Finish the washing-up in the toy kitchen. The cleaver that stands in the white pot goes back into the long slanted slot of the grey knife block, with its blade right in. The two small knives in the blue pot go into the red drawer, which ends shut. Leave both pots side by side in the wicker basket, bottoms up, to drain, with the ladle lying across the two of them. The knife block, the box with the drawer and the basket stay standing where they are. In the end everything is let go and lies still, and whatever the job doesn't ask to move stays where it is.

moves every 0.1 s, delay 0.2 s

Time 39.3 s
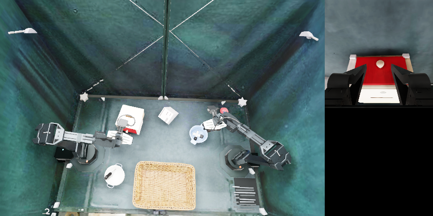C565 R583810359487599497404487474031 L450816353514586548403502526042

L504494502
L504494502
L504495501
L503495501
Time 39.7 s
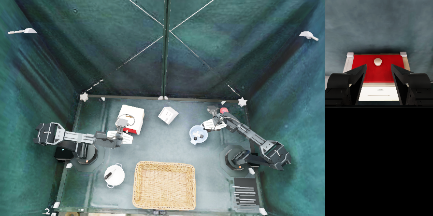C565 R583810359487599497404487474031 L449815353513586549403501524042

L503496501
L502497501
hold
hold
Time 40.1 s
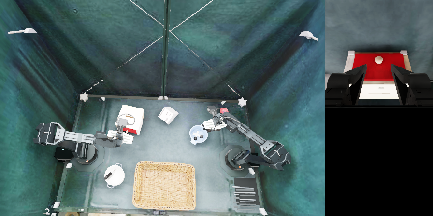C565 R583810359487599497404487474031 L450814354513586550403501524042

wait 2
R498511500 L501508507
R496522501499500500500 L503516513
R495527498 L501520516
R496527496 L498521514
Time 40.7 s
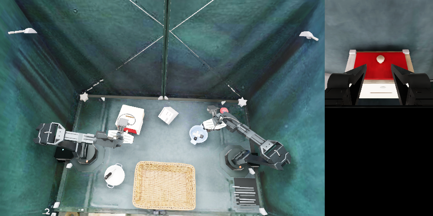C565 R582811360486599498404486474031 L451815355514585550403502525042

R497524495 L496519511
R498522494 L496517509
R500514494 L494513506
R502508495 L494508503
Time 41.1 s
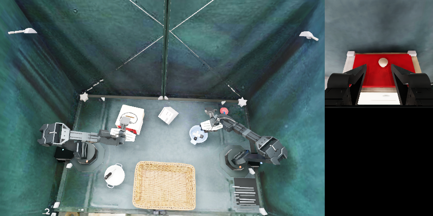C565 R580820361486599498404486476031 L453820359515585550403502526042

R502505495 L493506502
R502505494 L494505501
R502504495499499499469 L494505501500498501460
R502504495499499499469 L496504501500499501460
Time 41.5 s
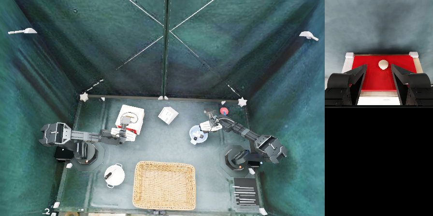C565 R580821361486599498404486475031 L453821360515585550403502526042

R502503496499500499483 L497502500500500501473
R502503496499500499495 L499501499500500500485
R501502498500500499495 L499501500500500500485
R501501498500500499495 L499501499500501500485
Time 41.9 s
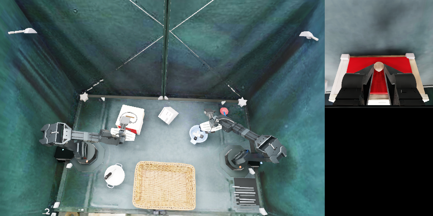C565 R580821360486599497404486475006 L452822360514585550403501524016

R501501498
R501502498
R501501498
hold
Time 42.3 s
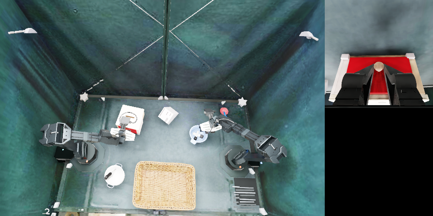C565 R580821360486599498404486475005 L452822360514585550403501525016

R498487498499499500495 L498500492
R495473499 L497500485
R480472500500496501495 L496500481
R464475504503495503496 L495500482
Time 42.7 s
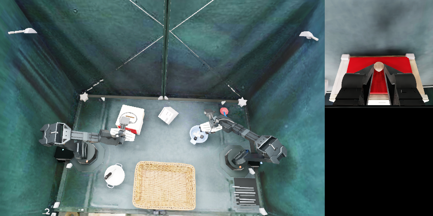C565 R580821358488599495404487475005 L452822359514585550403502525016

R457481505503494503496 L496500484
R454486504503493503496 L496501485
R453489504503494503496 L496501486
R452490504503494503496 L496500486
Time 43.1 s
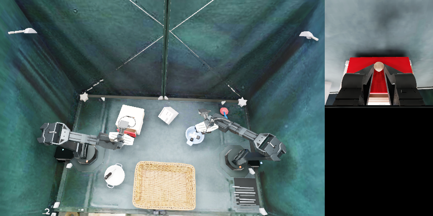C565 R571816357489599493406488468005 L451822353515585550403502525016

R464490506502496503496 L496501490
R464489506502495504496 L497501489
R459489506502495504496 L496500488
R452489503502494504496 L496500485
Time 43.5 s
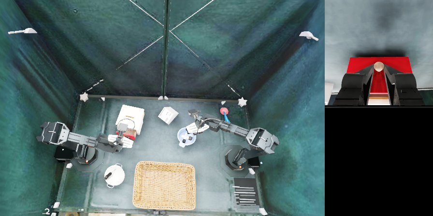C565 R558816356491599493409488461005 L450822350515585550403502525016

R462488503502496504496 L496501489
R463487504502496504496 L497500490
R459487505503495504496 L496501489
R452487504503494504496 L495501486
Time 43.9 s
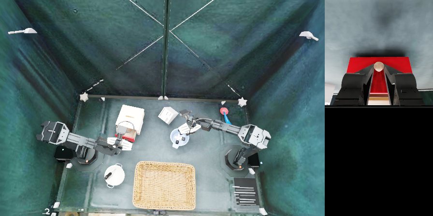C565 R545816355491599492412488454005 L449822345515585550403502525016

R463488503502496504496 L496501489
R463487504502496505496 L497500494
R458486505502495505496 L498501498
R451486503502494504496
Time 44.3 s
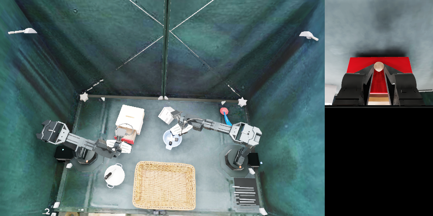C565 R534816354492599491415489448005 L448822342515585550403502525016

R462485503502495505496
R463485502502495505496
R461485505502496505496
R460486504502495505496
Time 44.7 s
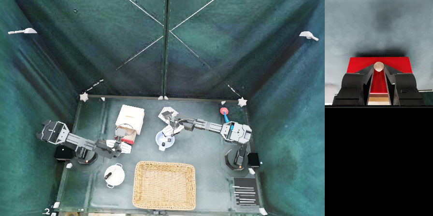C565 R523816353493599491418489443005 L448822342515585550403502525016

R464485503502495505496
R475489505502497506496
R484494506502498505496
R489495507502499506496
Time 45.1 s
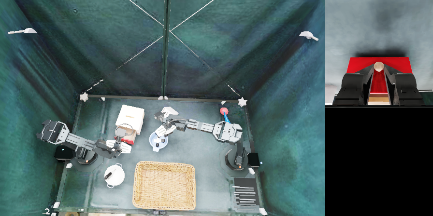C565 R512818352494599490422489439005 L448822342515585550403502525016

R490494507502500506496
R490492506502500506496
R493491505501500505496
R494492505501500504496
